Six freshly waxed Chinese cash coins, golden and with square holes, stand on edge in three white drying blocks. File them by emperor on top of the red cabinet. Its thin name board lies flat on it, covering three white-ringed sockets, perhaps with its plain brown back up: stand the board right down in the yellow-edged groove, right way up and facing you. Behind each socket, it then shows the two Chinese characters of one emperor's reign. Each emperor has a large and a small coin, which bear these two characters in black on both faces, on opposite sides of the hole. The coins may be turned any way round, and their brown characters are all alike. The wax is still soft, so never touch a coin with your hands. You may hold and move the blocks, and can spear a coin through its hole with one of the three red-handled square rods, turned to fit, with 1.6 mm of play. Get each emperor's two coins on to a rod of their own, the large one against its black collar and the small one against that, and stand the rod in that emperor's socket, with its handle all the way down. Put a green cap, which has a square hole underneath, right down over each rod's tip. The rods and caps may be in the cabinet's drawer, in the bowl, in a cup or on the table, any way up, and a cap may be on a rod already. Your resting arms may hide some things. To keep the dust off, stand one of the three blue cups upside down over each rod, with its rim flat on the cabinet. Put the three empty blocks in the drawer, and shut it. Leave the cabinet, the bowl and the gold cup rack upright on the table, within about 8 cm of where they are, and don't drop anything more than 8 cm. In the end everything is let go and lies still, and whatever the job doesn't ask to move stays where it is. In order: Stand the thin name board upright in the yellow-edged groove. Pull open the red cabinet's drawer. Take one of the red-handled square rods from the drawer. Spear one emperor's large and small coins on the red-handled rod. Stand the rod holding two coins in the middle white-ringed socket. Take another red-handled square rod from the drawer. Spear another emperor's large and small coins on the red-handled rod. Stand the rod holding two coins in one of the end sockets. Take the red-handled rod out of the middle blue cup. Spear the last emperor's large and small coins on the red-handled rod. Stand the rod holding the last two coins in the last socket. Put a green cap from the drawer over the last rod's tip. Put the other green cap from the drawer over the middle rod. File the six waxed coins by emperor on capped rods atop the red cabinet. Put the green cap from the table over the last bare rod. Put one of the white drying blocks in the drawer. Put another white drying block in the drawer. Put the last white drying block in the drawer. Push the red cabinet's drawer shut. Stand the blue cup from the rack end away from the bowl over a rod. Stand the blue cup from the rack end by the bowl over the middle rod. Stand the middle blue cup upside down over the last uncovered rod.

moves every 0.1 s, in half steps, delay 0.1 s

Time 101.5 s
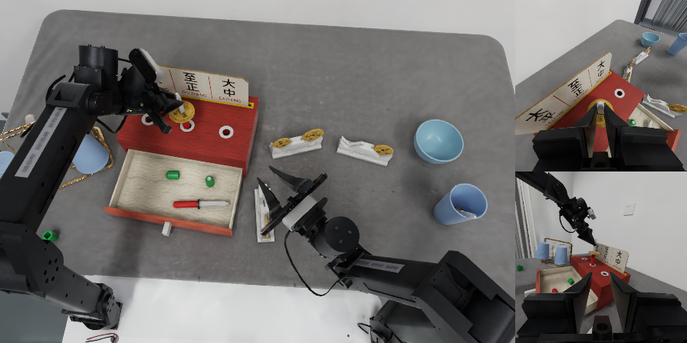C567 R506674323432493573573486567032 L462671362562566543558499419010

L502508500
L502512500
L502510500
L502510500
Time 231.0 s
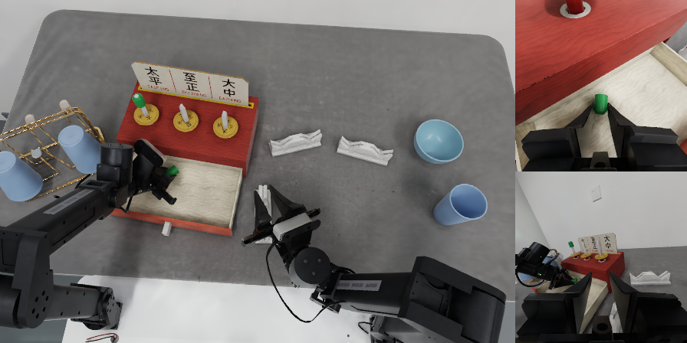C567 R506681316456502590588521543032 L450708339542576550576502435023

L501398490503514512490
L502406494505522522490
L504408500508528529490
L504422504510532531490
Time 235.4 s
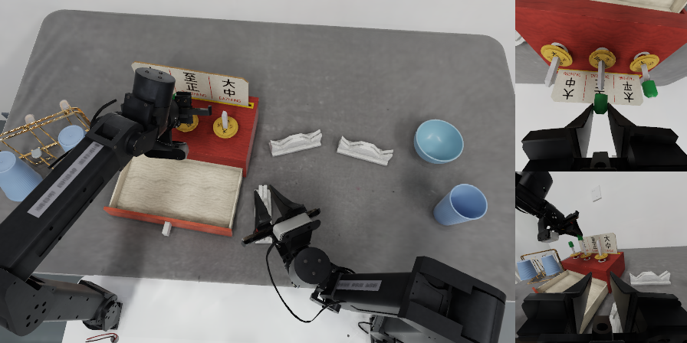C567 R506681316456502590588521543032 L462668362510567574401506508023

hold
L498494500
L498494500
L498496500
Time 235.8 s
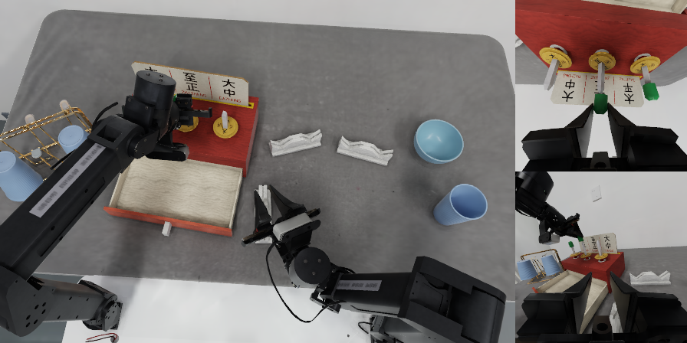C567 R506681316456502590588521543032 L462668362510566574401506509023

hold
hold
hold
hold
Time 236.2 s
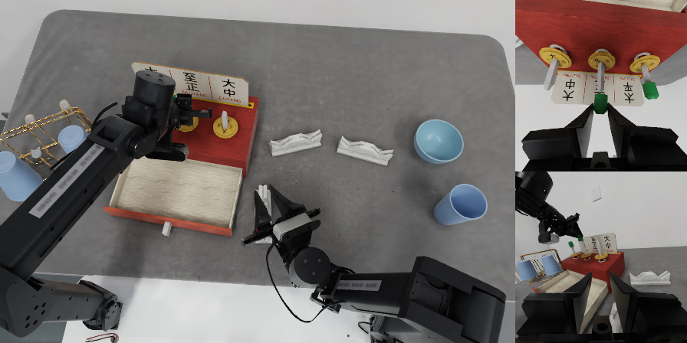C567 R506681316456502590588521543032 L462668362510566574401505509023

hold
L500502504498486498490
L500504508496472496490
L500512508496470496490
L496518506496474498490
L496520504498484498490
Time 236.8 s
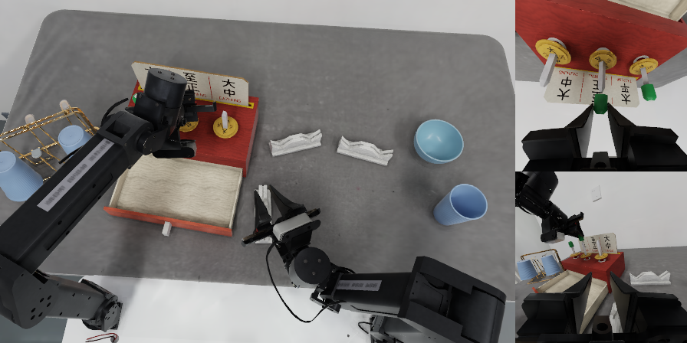C567 R506681316456502590588521543032 L462669363500567574400507494023

L498520502500492498490
L498516502
L500516502
L500516502
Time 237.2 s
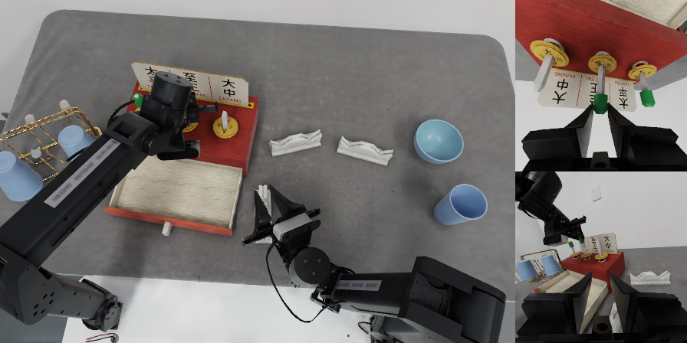C567 R506681316456502590588521543032 L462671363499567574401507492023

L498516500
L498518500
L498524498
L500524498
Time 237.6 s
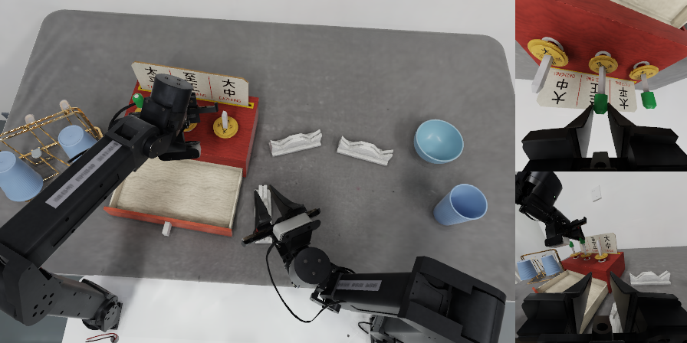C567 R506681316456502590588521543032 L462671364499565576401508492023

L500500500500500500490
L500500500
hold
hold
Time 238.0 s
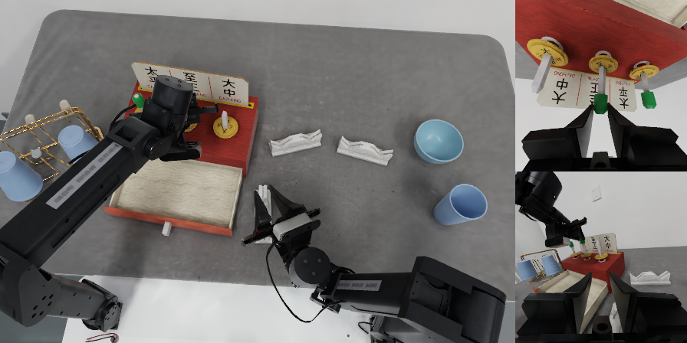C567 R506681316456502590588521543032 L462671364499565576401507492023

hold
L500504500498484498490
L498502500498468498490
L494502500498456500490
L492504498498454498490
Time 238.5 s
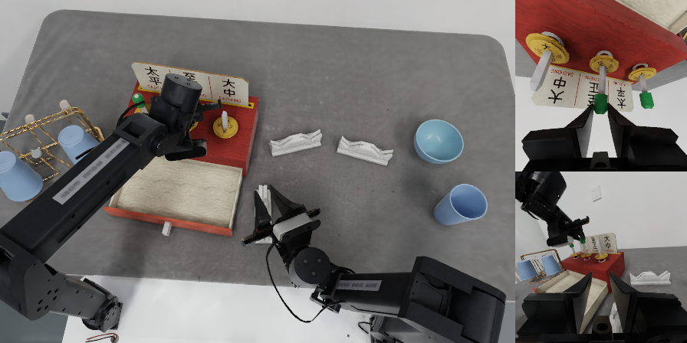C567 R506681316456502590588521543032 L462671364488566574403508477023

L490504495498454498490
L490504495498454498490
L488504495498452500490
L488506493498452500490
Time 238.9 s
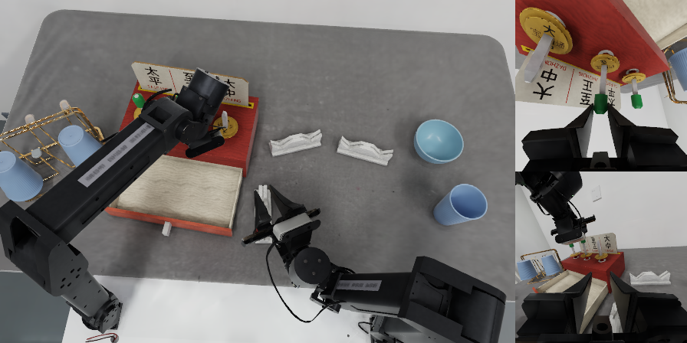C567 R506681316456502590588521543032 L462670364466566567415508448022

L489506491496452500490
L489506491496454500490
L489506491498470502490
L491506491500486502490
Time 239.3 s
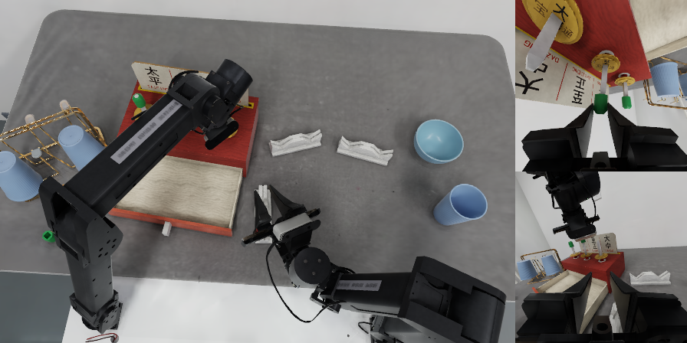C567 R506681316456502590588521543032 L461671364452568556429508430022

L494502496
hold
hold
L498508500
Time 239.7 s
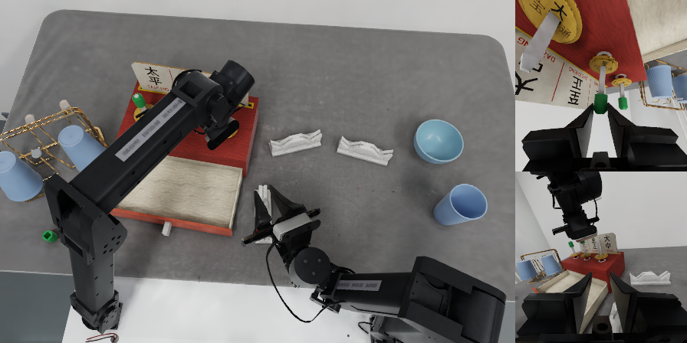C567 R506681316456502590588521543032 L460671364452567556429508430022

L498514500
L500514500
L500514500
L500514500
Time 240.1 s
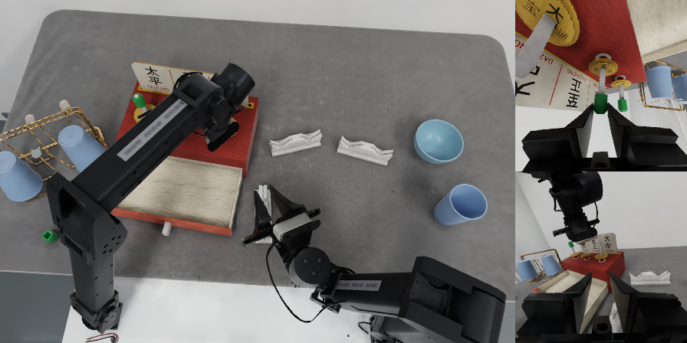C567 R506681316456502590588521543032 L460673363451567556429507430022

L500512500
L500512500
L500514500
L500514500
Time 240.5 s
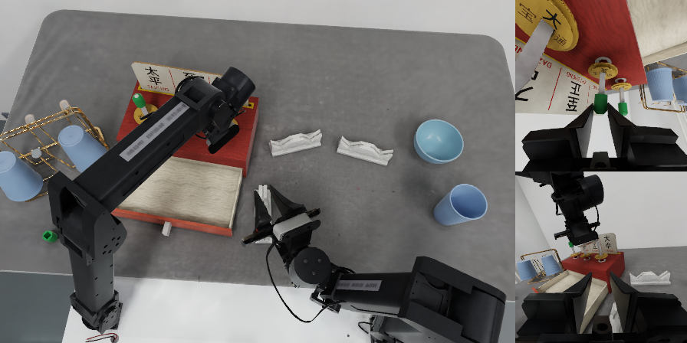C567 R506681316456502590588521543032 L460674363451566557429508430022

L502514500
L500514500
L500514500
L500514500
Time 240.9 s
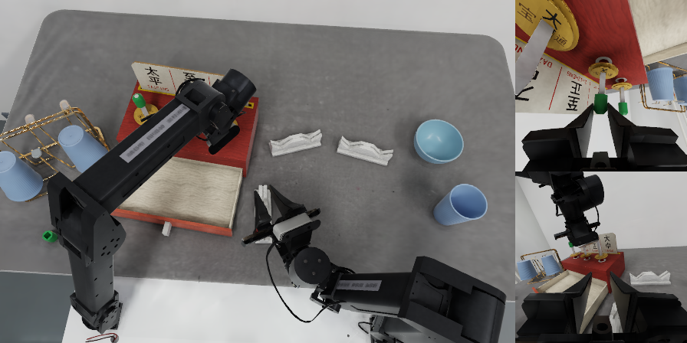C567 R506681316456502590588521543032 L461674363451565557429508430022

L500514500
L500514500
L500500500500500500490
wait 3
L502502500498500500516
L502502500498500500516
L500502500500500500512
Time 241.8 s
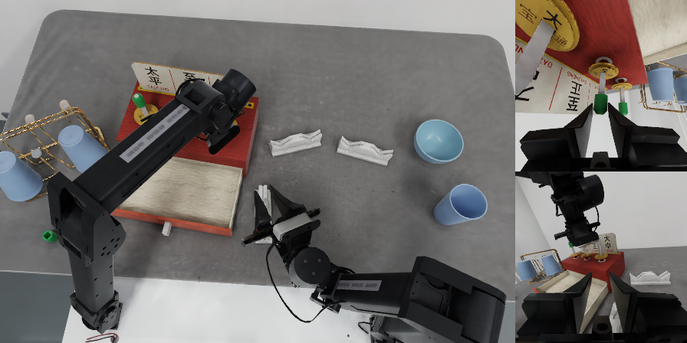C567 R506681316456502590588521543032 L461675363451566557429508430035

hold
hold
L498496500
L498496500
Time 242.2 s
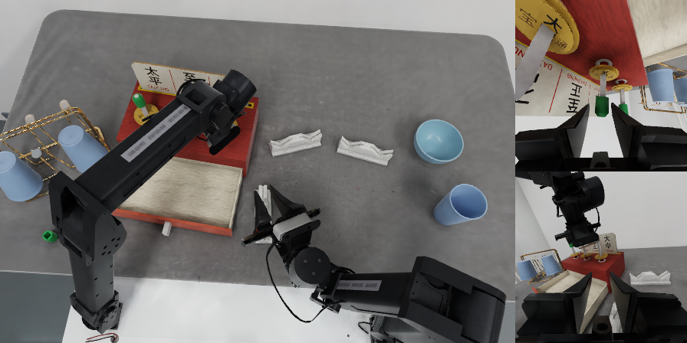C567 R506681316456502590588521543032 L461675363451566557429508430037

L498496500
hold
L513480483
L526460464
L501450448496494496500
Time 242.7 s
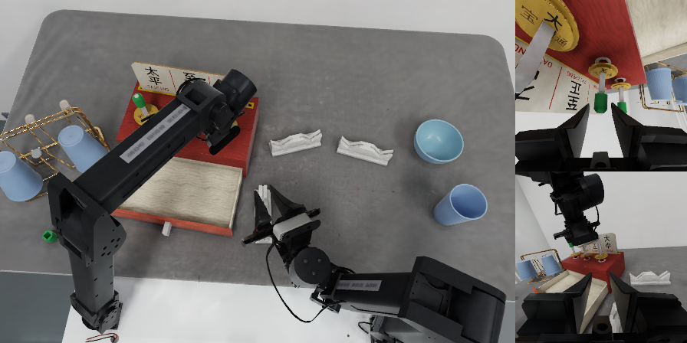C567 R506681316456502590588521543032 L463671361451565558429509430037

L466452440492486494500
L441478442493482492500
L441504446493482492500
L445526451491482491500
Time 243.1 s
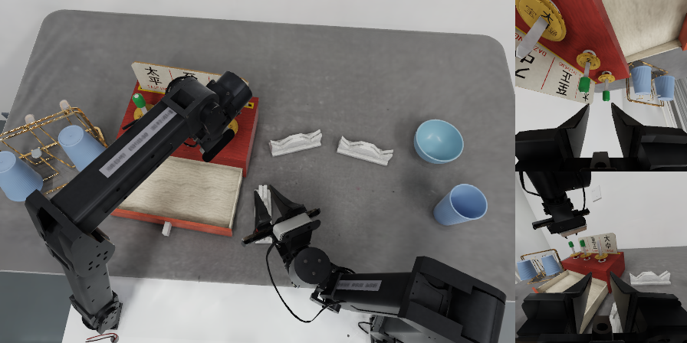C567 R506681316456502590588521543032 L453666349448569550438509422037

L447530453491482489500
L449528453493484490500
L451526455495484490500
L451526455495484490500
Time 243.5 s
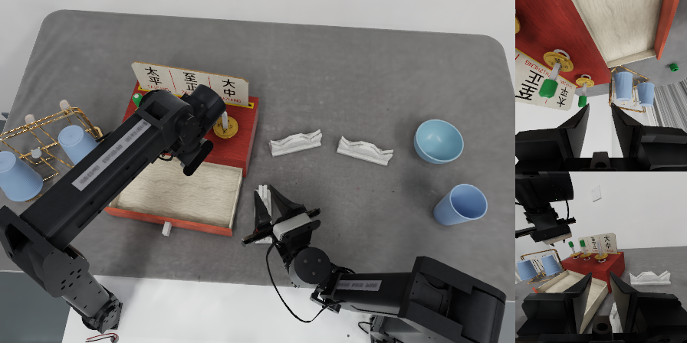C567 R506681316456502590588521543032 L444670341447573542446508416037

L449528455493484490500
L449526455493484490500
L451526455495484490500
L451526455495484488500
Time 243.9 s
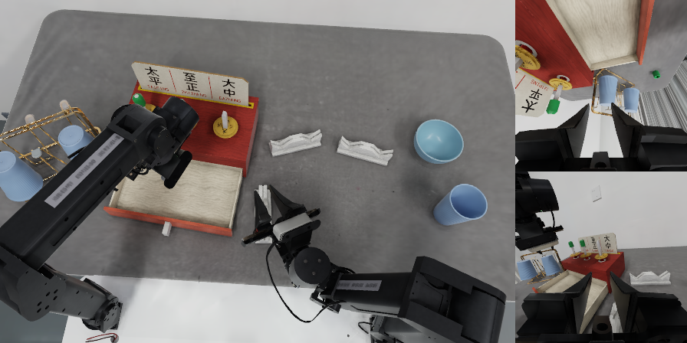C567 R506681316456502590588521543032 L431676332446578532457508410037

L451526455493484488500
L451526455493486490500
L451528455493486490500
L453526455493486490500
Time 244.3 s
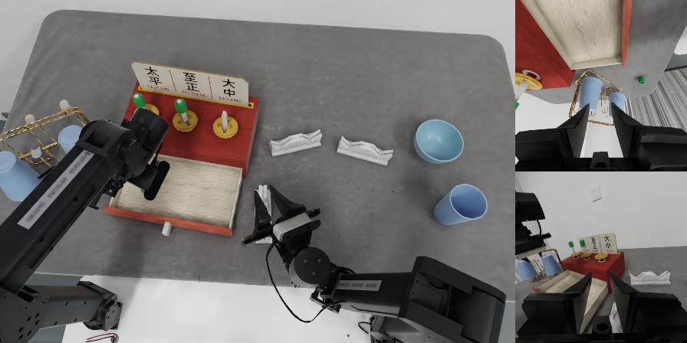C567 R506681316456502590588521543032 L422680324448582524467507406037

L453526455493486490500
L453526455493488490500
L451526455493488490500
L451526455493488490500
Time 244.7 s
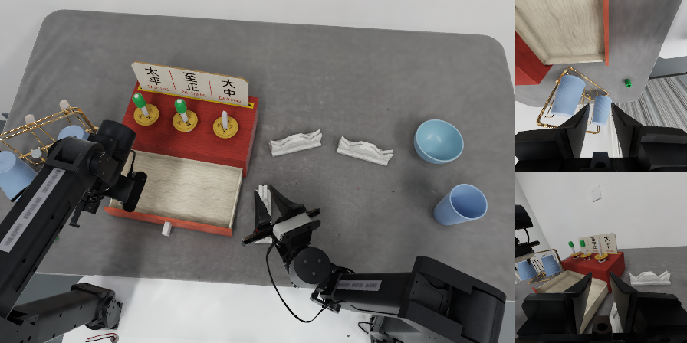C567 R506681316456502590588521543032 L410685314450585514480505402037

L453526455493488490500
L455526457493488490500
L454526459495490490500
L458534461495490490500
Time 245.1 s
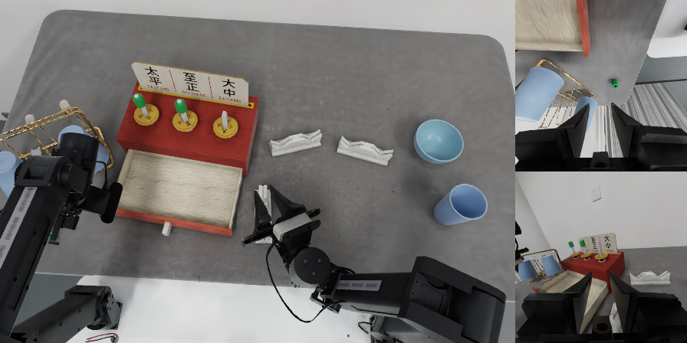C567 R506681316456502590588521543032 L399690305453588506491502400037

L460542466494492492500
L470546474494494492500
L477542483496498494500
L485536487498500494500
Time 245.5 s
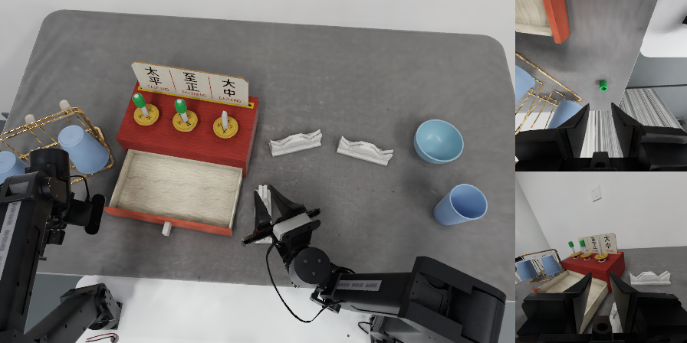C567 R506681316456502590588521543032 L393698299456590500498498400037

L492522494
L496518500
L496520502
L494522502
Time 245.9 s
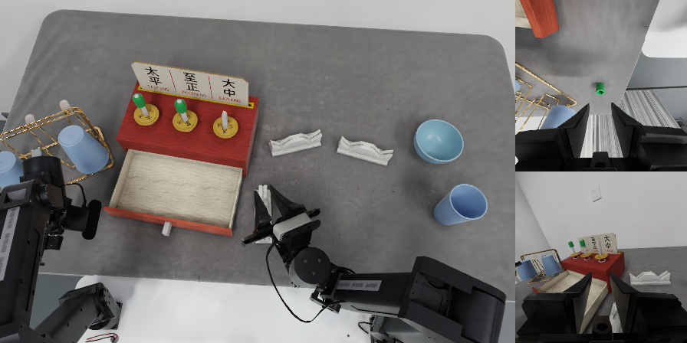C567 R506681316456502590588521543032 L391702298456590500498499400037

L496520502
L498516502500500496500
L498516500
L498516500
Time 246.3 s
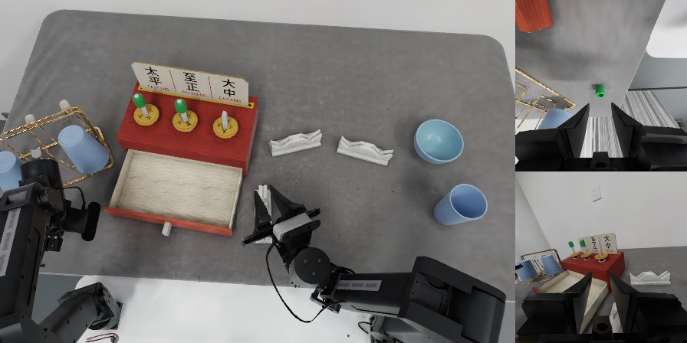C567 R506681316456502590588521543032 L389705298457590499499499400037

L498516500
L500510502
L504504502
L506502502
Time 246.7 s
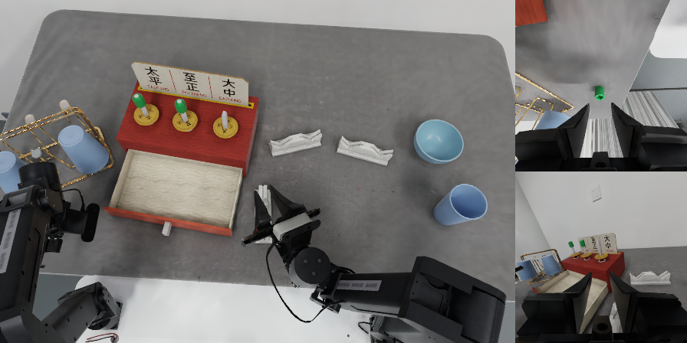C567 R506681316456502590588521543032 L388706298457590499499499400037

L506502500
L506502500
L506502500
hold
hold
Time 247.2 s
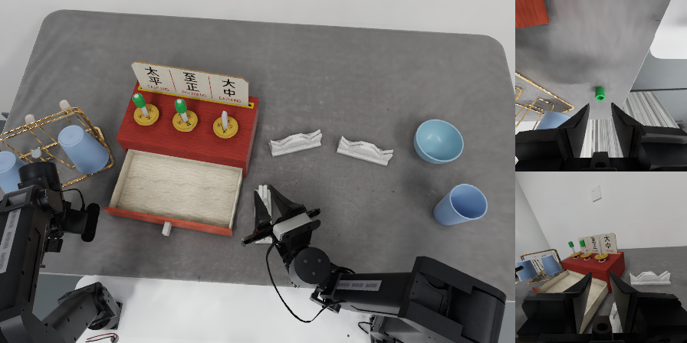C567 R506681316456502590588521543032 L389706298457591500498499400037

hold
hold
L490516501500494500500
L482528501500488500500
L480532501502484500500
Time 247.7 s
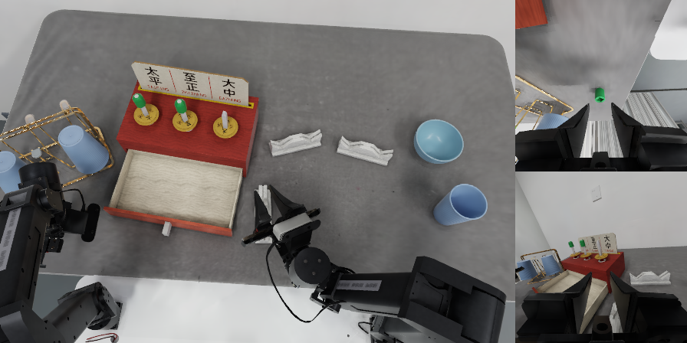C567 R506681316456502590588521543032 L388709298458591497500497400037

L488518503504488502500
L490514503504494502500
L490516501
L490518501
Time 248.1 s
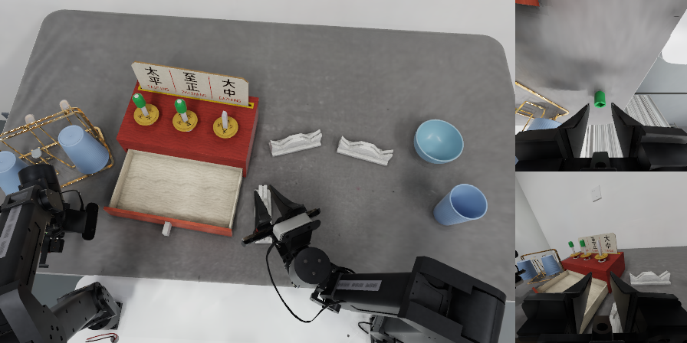C567 R506681316456502590588521543032 L386713298458591497506499400037

L490516501
L490514501
L494508502
L494508502
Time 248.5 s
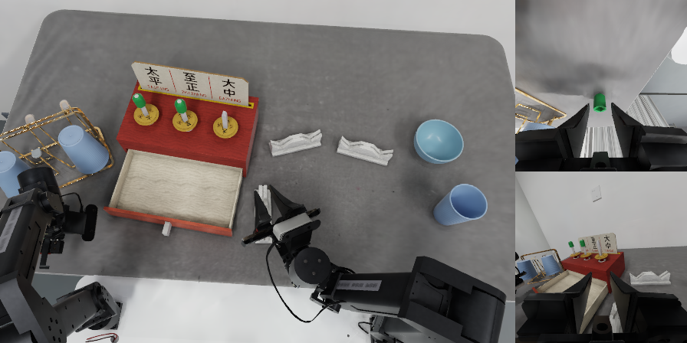C567 R506681316456502590588521543032 L385715298458591497506499400037

L494512500
L496510500500498500470
L498504502500498500470
L498502502500498500483
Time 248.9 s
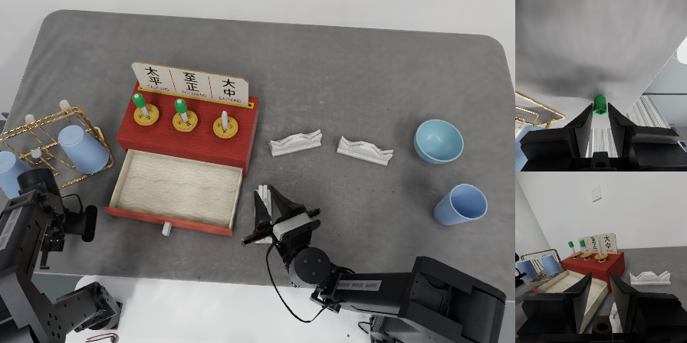C567 R506681316456502590588521543032 L384716298458591497506499400022

L498502500500500500486
L498502500500500500486
L500502500500498500486
hold
hold
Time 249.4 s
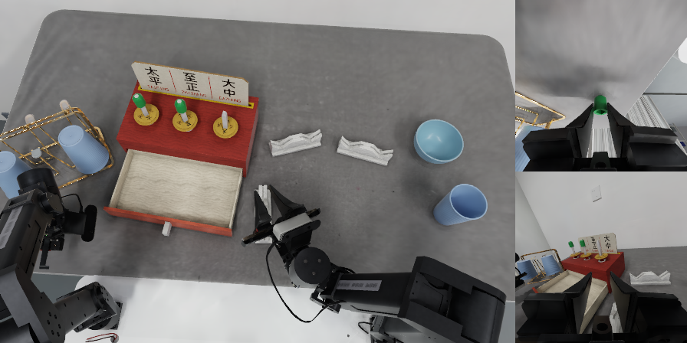C567 R506681316456502590588521543032 L384716298457590496506499400022

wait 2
R496498500491498511506 L504472500500500498490
R494496500483498523506 L508442502500500496490
R494498500485498521500 L506444502
R492502502482496525500 L530464506499498488490
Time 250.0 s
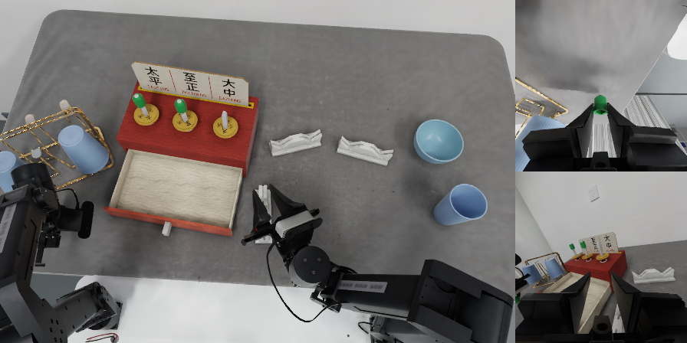C567 R505680317455504589585534541037 L385709299460591497506499400022

R490498501478496531500 L551474511497498478490
R488494501474494536500 L565476518500496472490
R488498501474494536500 L569478516500494470490
R488500501474494534500 L571478516500494470490
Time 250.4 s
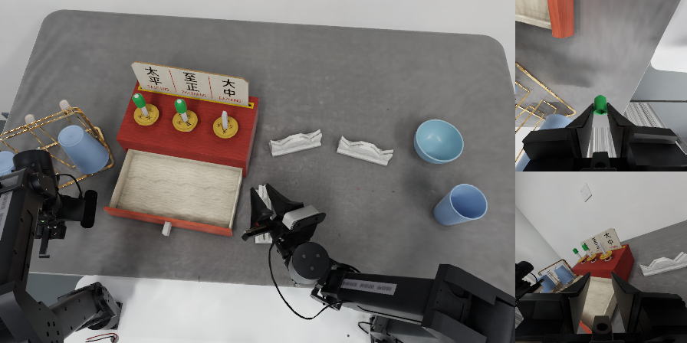C567 R504679317452507587574557536037 L396704303476597497507498400022

R488498501474496536500 L571478518500494470490
R488496501474496536500 L571478518498494470490
R488498501474496536500 L571478518498494470490
R488496499474494536500 L571478518498494470490
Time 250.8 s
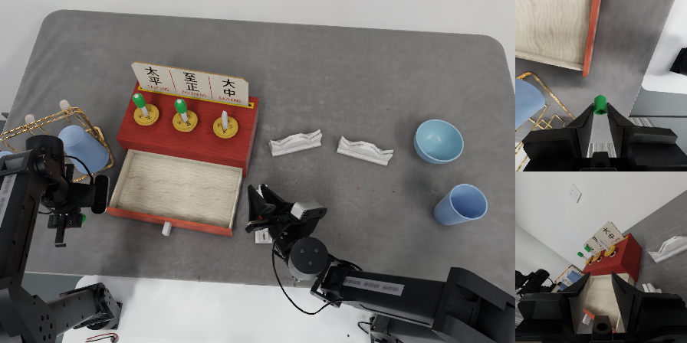C567 R502678317449509585560575528037 L408701307492600496509497400022

R488496499474494536500 L571478518500496470490
R488494501474494536500 L571478518500496470490
R488496501474496536500 L573476518500496468490
R488494501474496536500 L573476520498494468490
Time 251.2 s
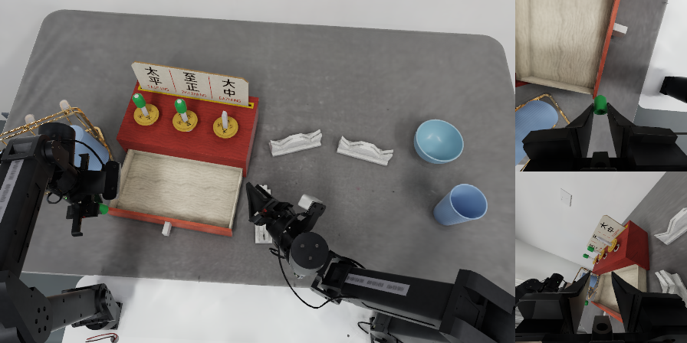C567 R500677317444510582537592514037 L422697312514599496510495401022

R488494501474496536500 L573476520498494468490
R490494501474494536500 L573476520498494470490
R488494501474494536500 L573474520500496470490
R488494499474496536500 L573474520500496468490
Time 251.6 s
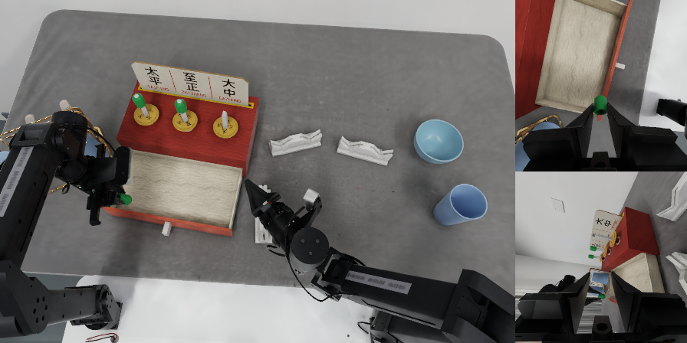C567 R498676318439510579515599499037 L435693316532595496511493401022

R488494499476496537500 L571474520500496468490
R486494505476496535500 L573474522500494468490
R483490509478496535500 L573474524500494468490
R472492524486496525500 L573472526500496468490
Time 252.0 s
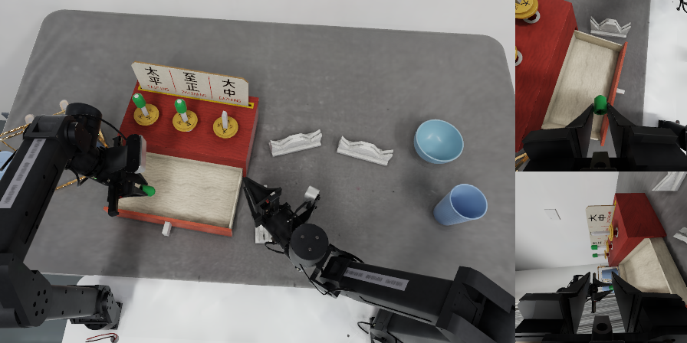C567 R496676319436509577496599486037 L447690320548588497512490401022

R461496542493498514500 L573472526500496468490
R472496528498498506500 L573472526500496468490
R489494509 L573470526500496466490
R498496502 L573470526502496466490
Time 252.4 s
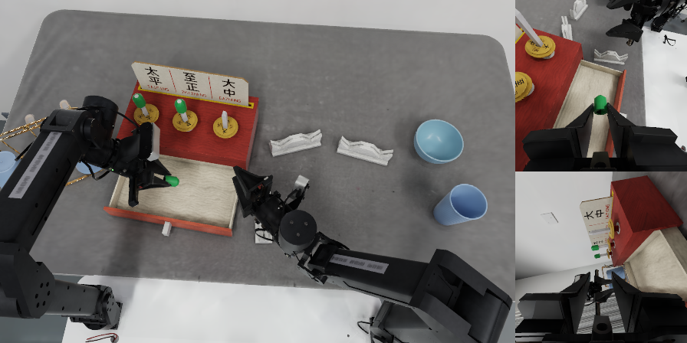C567 R491676323435508576491598482037 L460686324564577497512487402022

L573470526502496468490
L567472526500496470490
L557476521500496474490
L545480517499496478490
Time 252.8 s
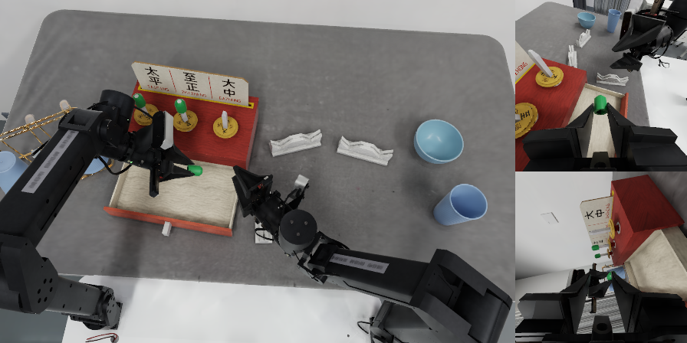C567 R491675324435508576491598482037 L472681329577563500512486402022

L529486510501498486490
L523488509501498488490
L523490509499498488490
L523488509501500488490
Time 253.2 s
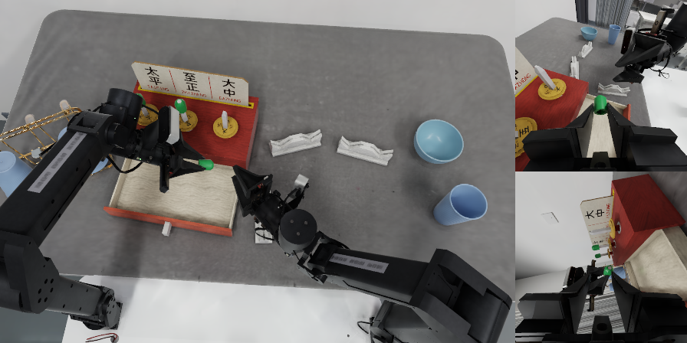C567 R491675324435508576491598482037 L476680330581558501512485402022

L522490507501500490490
L520490505500500492490
L520490505500500492490
L518492507500500492490
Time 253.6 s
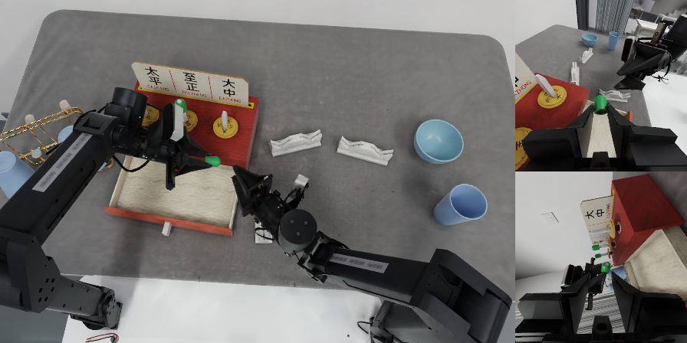C567 R491675324435508576491598482037 L479679331584555501512484402022

L516492507500500492490
L512494505500500494490
L508494502
L504496500
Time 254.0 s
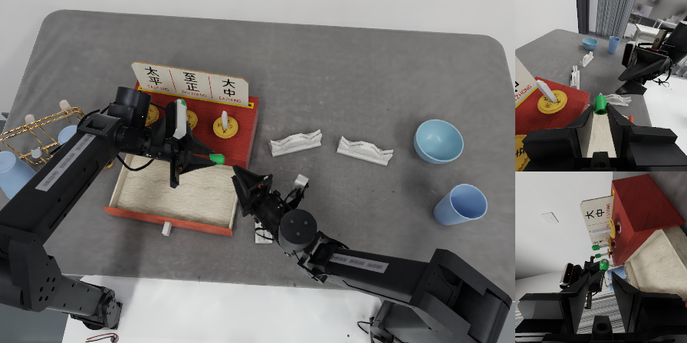C567 R491675324435508576491598482037 L481678332585553502512484402022

L504498500
L504498500
L504496500
hold
